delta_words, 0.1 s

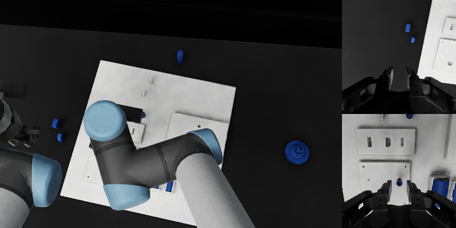R -121 1006 237, 0 100 1, 98 0 -21, 27. L -336 903 248, 0 100 0, 100 0 -8, 24. Camera 1069, 0 95 32, 100 0 0

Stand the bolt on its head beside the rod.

R down 4 near 1 tipaway 0 close 1 L right 0 open 1
